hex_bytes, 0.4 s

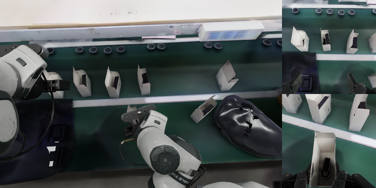R -17 704 215, -21 83 51, 93 1 36, 48. L -293 480 267, -2 89 45, 100 0 6, 89. Camera 852, 0 89 45, 100 0 0

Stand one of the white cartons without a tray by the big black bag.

70B3EC7708B27FD7227A7800800800800800800000
